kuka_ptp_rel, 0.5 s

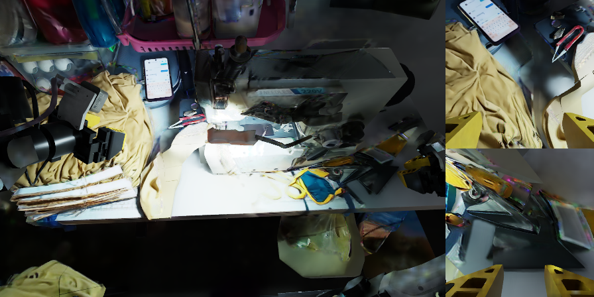R joints -58 125 81 -53 -38 -98, 283 -484 94, 48 41 -77, 62 -78 -3, 30. L joints 10 78 44 -15 32 31, 356 207 215, 65 -41 -64, -54 -84 -1, 63. Camera 49 -2 649, 49 -5 -87, -6 -100 3

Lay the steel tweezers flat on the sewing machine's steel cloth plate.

R: PTP_REL {A1 8.04, A2 18.21, A3 25.49, A4 -13.80, A5 1.36, A6 -10.21}
R: GRIP(29.4)
L: PTP_REL {A1 5.33, A2 -3.10, A3 6.00, A4 -7.55, A5 -12.84, A6 -12.24}
L: GRIP(79.6)
